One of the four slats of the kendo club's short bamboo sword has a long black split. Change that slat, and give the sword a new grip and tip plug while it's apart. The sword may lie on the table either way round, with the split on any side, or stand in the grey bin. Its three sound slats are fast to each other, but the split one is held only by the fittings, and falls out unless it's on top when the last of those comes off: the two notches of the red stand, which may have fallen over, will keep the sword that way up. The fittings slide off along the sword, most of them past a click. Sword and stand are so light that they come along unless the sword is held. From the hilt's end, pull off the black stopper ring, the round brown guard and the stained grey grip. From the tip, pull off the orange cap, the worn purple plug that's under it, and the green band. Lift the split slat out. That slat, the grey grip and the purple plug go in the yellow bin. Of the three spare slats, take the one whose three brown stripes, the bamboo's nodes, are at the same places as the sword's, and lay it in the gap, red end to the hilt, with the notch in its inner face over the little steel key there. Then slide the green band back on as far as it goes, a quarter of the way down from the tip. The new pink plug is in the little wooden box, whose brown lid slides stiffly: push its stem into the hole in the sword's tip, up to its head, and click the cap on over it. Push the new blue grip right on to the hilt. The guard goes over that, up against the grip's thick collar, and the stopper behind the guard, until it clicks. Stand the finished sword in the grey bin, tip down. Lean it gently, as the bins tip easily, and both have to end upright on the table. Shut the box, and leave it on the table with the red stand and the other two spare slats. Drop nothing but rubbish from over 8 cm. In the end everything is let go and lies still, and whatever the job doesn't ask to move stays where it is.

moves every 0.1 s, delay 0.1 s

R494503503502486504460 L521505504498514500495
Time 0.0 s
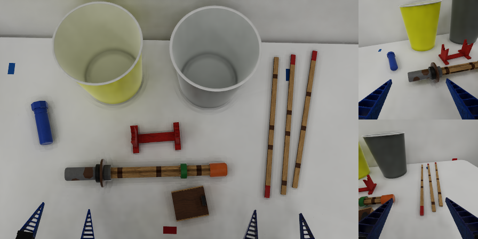C576 R558727253506520598600506493104e555658141 L438727256512526596598509485103e423658145

R488506505504472509460 L541510508497529501495
R488509506505466509465 L552514508496535500500
R487509506506466508485 L555517505495535499500
R485511505504465505495 L558521501495534500500
R484512504503465502500 L559524498495534500500
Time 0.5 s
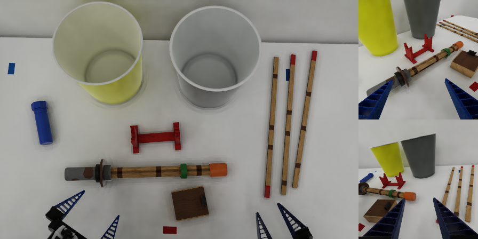C576 R552729255456509589589518542056e589663156 L460734257557533576579505439099e397661165

R482513503502465495500 L559524496494534502500
R481515503501466490500 L556523496495535505500
R480513503501468485500 L553520496496535507500
R479513502501470481500 L547517496497532507500
R487505502501483489500 L529511498499521506500
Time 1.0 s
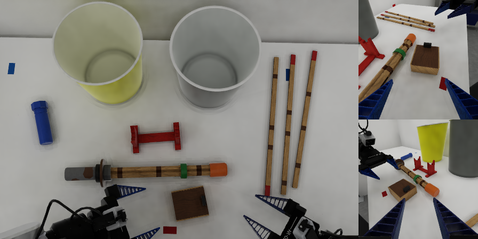C576 R542736256415520548550508586056e610664185 L489745254586543527531499405099e384668210

R485503502501483489500 L510505500500509503500
R479509499499475483500 L501503498
R474504506501471480500
R472504505501471480500
R471502505502470480500
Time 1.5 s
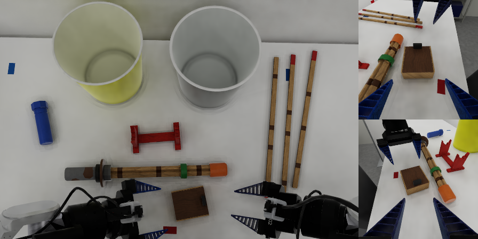C576 R533740258412546511512500599056e616656209 L494747254587546516518500402099e387667226

R471501507502470480500
R481499505501482489500
R492498501501494498500
R502502497
hold
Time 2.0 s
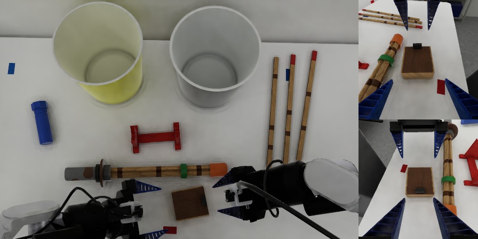C576 R524741260424563485481500598056e612652232 L494747254587546516518500402099e387668227

hold
hold
R492508499 L511507503
R484515498 L523513506
R478518496 L529516508
R479518498500501499500 L528517508
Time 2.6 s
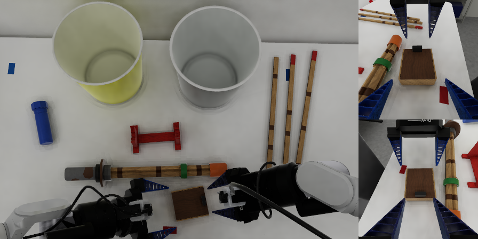C576 R520745259424564485481500598056e610655233 L500750255588546515518499402099e391672228

R487511499500500499460 L515510505501499501463
R495503499501499500460 L503504502501499501463
R500500500501500500470 L499501501500500500476
R499500500500500500489 L500500500500500500488
R499500500500500500489 L500500500500500500487
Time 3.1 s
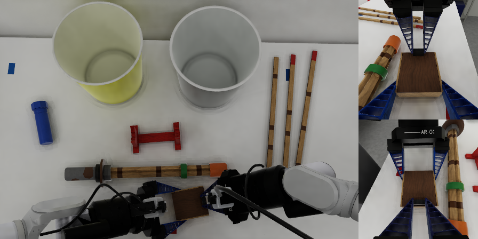C576 R516749259425564486481500598024e608659235 L506754256587546516518500402076e396677230

R499500500500500500489 L500500500500500500487
R508500501
R516500503
R522501505
R522501505
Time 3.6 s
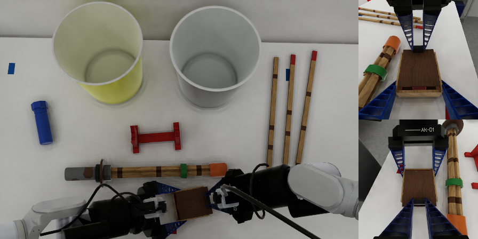C576 R519748259424564486481500598024e609658233 L506754256587546516518500402076e396677230

R514501504
R513501503
R514500503
R515500503
R509500502
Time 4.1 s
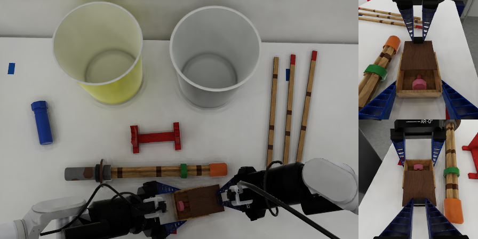C576 R526748261424564486481500598024e611657231 L506754256587546516518500402076e396677230

R507500502
R508500502
R508501502
R508501502
R508500502
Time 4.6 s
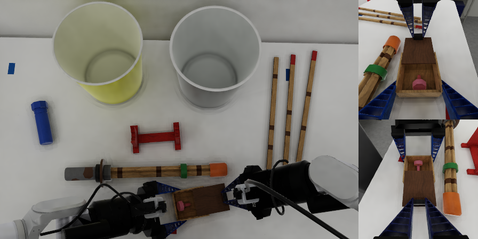C576 R529748261424564486481500598024e611656230 L506754256587546516518500402076e396677230

R508500502
R506500502
R504500501
R503500501
R502500501
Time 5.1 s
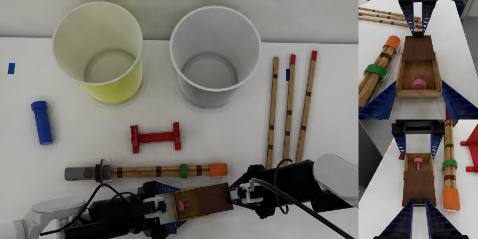C576 R531748262425564486481500598024e612656230 L506754256587546516518500402076e396677230

R502500501
R502500501
hold
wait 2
R500500500500500500527 L500500500500500500523
R500500500500500500527 L500500500500500500523
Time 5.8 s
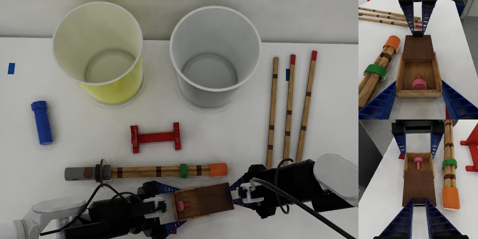C576 R532749262425564486481500598027e612656230 L506754256587546516518500402078e396677230

R500500500500500501520 L500500500500500500517
hold
hold
R498500499
hold
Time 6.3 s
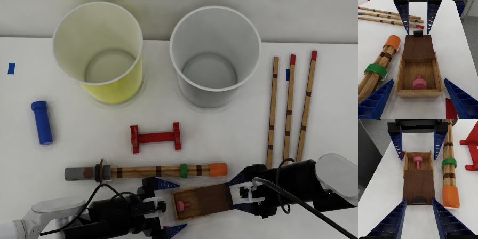C576 R532749262424564486482500598050e612655229 L506754256587546516518500402097e395676230

R503486500 L490481498
R507472501 L480463497
R517465501 L475452505506504497460
R523466498 L473450513510508494460
R532469495 L462468523511509498462
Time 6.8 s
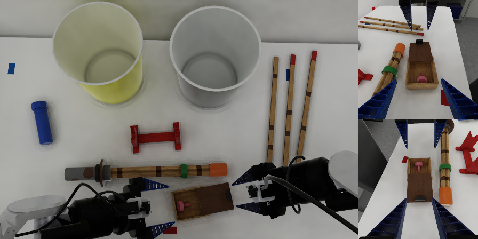C576 R537738262424564486481500598050e615648227 L497740258589543515515504401075e387665230

R536470493 L455484527511509502481
R523483496 L449509527507505509492
R507495499 L448524526502501514500
L449530523500500516500
L449530524501500516500
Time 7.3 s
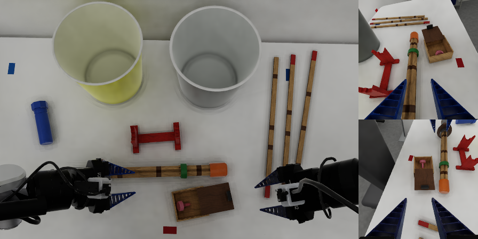C576 R547729260424564486481500598050e619638222 L474740271584552512504516401047e382650235

L470518514501500509500
L490505505
hold
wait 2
L510507500494500502500
L519513502489499505500
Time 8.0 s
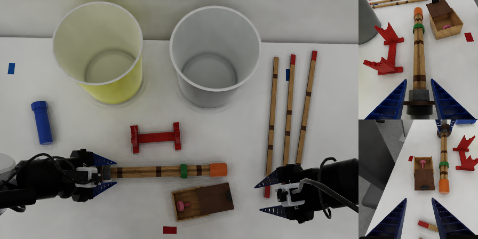C576 R547729260424564486481500598050e619638222 L464746276578562512502516401047e384647240

L523515504488500505500
L520515504489500505500
L515513503494500504500
L511510502
L505506500500500500465
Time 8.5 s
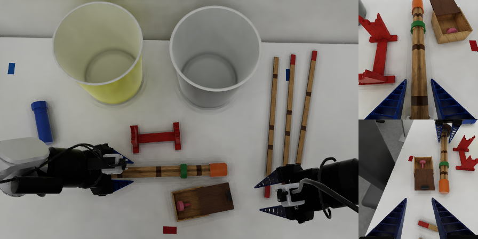C576 R547729260424564486481500598050e619638222 L473753277573568502503500400047e394647253

L502503500500500500465
L500501500500500500478
L500500499500500500486
L500500499500500500486
L500500500500500500486
L500489500
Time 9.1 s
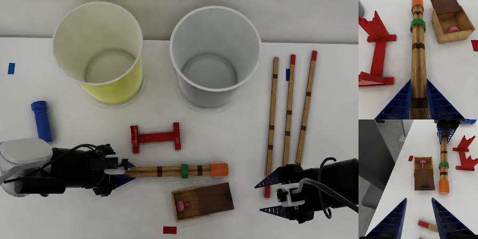C576 R547729260424564486481500598050e619638222 L474754277573569502503500400027e394648253

L500477499
R482489508510492504505 L505469500496497495490
R463479516521483508505 L509469499492494490490
R453472520526481510500 L511471500488491486490e488507483
R454472520526482510500 L512474499486489483490e489515481
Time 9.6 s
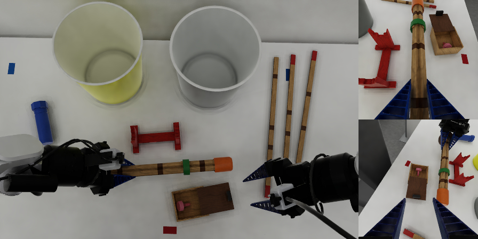C576 R538723264422561486468480592054e618640223 L476742276578562501508491401027e391643251

R456470520527483510500 L512476501486488483490
R457468521528484510500 L511476501485488483490
R459466520529486509500 L511474500483490483490
R460465520529486509500 L511474499482492484490
R461463520529487509500 L513470499478494483490
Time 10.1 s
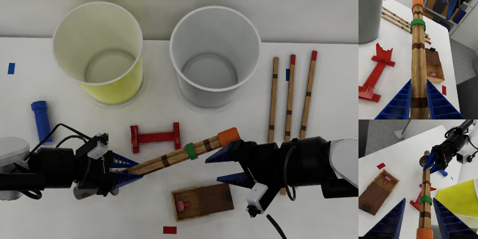C576 R517708274417555492451434557055e616645228 L482730276593537503520458411027e388650245

R462462522530488510500 L513466498473495482490
R477477512518493506500 L512466497471497482490
R493493504505498502500 L511465496471500483490
L511465496471501483490
L510465497471501483490
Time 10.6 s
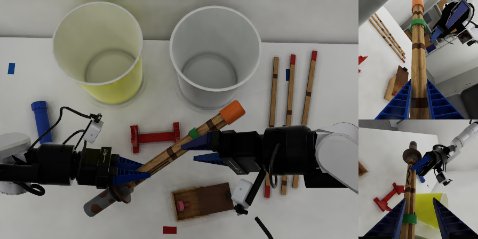C576 R506697281413549497452416526055e613649232 L488712274600508498505416446027e391653247

L506480498483501490490
L502494500496501497490
hold
L501498500
hold
